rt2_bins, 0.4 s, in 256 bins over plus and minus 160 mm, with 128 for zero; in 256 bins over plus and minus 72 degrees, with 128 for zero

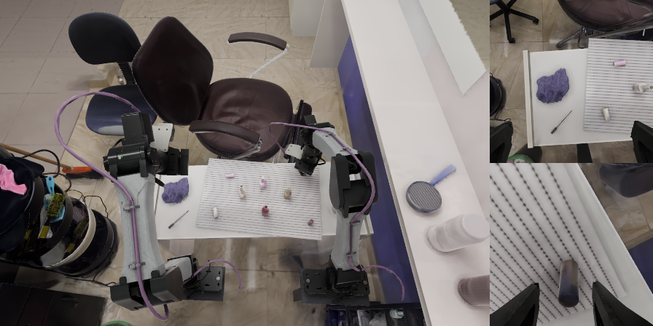R 397 -165 42, -2 -1 -100, 86 -50 -1, 39. L 274 273 317, 47 0 -88, -1 -100 -1, 90. Camera -82 35 974, 47 3 -88, 3 -100 -2

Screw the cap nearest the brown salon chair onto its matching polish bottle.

0 128 128 129 128 128 128 161 128 128 128 128 128 128 0
